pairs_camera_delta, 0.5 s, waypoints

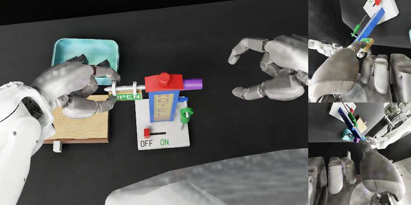R 155 -46 630, -61 27 74, 5 95 -30, 47, tips -51 -68 199, -49 -127 200, -24 -79 96, -4 -83 91, 16 -88 80. L -78 -18 696, 68 23 69, 0 -95 31, 9, tips -39 85 192, -41 102 193, -25 76 99, -5 79 94, 14 82 84. Camera 871, 0 -31 -95

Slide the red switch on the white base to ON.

R: position x=+0 y=+0 z=+0 rotation rx=+0.1 ry=-0.7 rz=-0.3 grip=+3 thumb thumb_x=+0 thumb_y=-1 thumb_z=+0 index index_x=+0 index_y=+1 index_z=+0 little little_x=+0 little_y=+0 little_z=+0 | L: position x=+0 y=+0 z=+1 rotation rx=-0.1 ry=-0.2 rz=-0.1 grip=+27 thumb thumb_x=-6 thumb_y=-12 thumb_z=+5 index index_x=-3 index_y=+11 index_z=+4
